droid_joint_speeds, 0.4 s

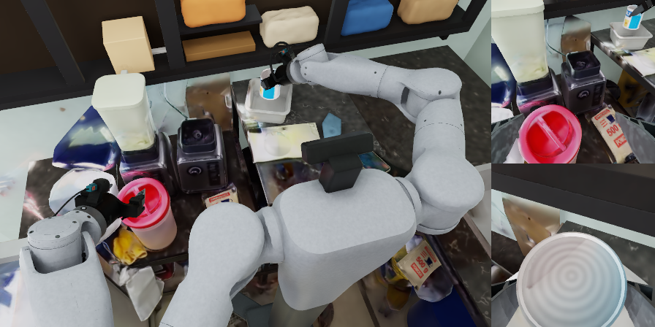R joints -3 -54 -8 -75 105 32 -20, 647 -92 384, 65 27 -71, 38 -92 0, 73. L joints -3 54 5 -127 -63 23 -45, 259 395 470, 76 -34 -56, -41 -91 -1, 83. Camera -216 222 1168, 56 -15 -81, -25 -97 0

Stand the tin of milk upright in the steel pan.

[-0.04, -0.01, -0.03, 0.02, -0.03, -0.06, 0.02, 0.27, 0.00, 0.00, 0.00, 0.00, 0.00, 0.00, 0.00, 0.00]
